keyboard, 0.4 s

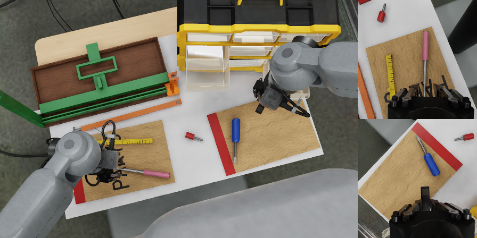R 235 1064 275, 1 100 0, -88 1 48, 17. L -165 1131 99, 22 98 -2, -11 0 -99, 31. Camera 1197, 0 98 21, 100 0 0

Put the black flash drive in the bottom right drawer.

R> d38 w30 e8 x17 L> d2 f1 x1
